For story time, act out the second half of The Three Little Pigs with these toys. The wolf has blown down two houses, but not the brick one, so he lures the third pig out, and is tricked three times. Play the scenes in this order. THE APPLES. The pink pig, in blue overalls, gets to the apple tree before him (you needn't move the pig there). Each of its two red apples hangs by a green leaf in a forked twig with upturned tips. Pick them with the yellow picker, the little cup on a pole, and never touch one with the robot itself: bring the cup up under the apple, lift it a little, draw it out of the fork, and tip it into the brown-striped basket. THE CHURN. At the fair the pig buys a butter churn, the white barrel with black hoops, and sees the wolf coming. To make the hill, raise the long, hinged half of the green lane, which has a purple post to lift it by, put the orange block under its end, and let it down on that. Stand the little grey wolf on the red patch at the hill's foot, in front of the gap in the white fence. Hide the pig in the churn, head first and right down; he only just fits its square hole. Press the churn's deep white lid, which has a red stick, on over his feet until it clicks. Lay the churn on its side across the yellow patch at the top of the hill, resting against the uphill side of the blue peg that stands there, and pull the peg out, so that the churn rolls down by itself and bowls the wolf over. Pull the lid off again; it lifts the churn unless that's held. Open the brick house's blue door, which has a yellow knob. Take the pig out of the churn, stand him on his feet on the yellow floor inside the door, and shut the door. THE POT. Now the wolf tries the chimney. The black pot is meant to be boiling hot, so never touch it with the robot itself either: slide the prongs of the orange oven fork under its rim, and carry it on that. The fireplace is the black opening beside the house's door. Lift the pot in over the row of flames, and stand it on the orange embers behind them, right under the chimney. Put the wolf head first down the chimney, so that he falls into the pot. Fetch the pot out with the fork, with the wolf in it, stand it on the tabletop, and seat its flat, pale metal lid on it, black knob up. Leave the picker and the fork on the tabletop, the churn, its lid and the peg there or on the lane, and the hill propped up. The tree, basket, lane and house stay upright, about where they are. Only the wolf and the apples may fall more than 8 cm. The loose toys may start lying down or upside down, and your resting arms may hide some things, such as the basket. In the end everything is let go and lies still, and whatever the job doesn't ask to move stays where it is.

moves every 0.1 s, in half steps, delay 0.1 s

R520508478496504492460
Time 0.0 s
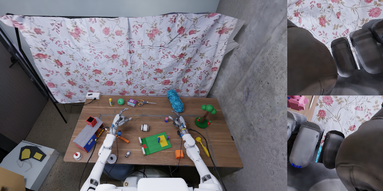C549 R561774432410495543464455419096e602750290 L472756422594501534466516593095e424749284

R537514456492508484460
R546520445489508481473
R543520442489508481488
R546518442490508480500
R544518441490508480500
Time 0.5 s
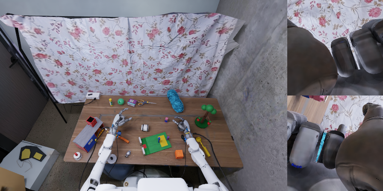C549 R571778422414511549452455425041e612748278 L472756422594501534466516593095e424749284

R544520441490508480500
R544520441489508481500
R545520443489510481500
R545518443489510481500
R543518442489508481500
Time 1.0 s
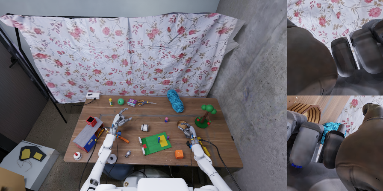C549 R582782408422530554438458434041e622741265 L472756422594501534466516593095e424749284

R545518443490508480500
R545518443490508480500
R546520442489508481500
R545520443489508481500
R545520443488510480500
